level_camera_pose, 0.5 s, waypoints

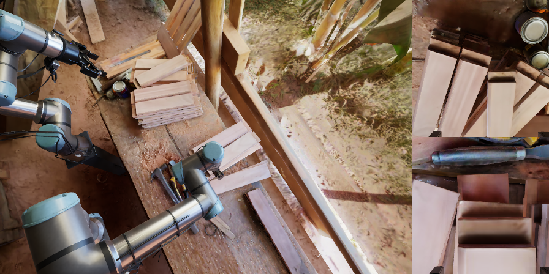R 23 992 168, 0 100 0, -56 0 83, 88. L -425 698 528, 40 89 24, -50 0 87, 88. Camera 1100, 0 95 31, 100 0 0
R506748292500600500444500583088 L394675382540589524450500587088

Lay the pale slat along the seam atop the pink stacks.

R524753302500600500442500582088
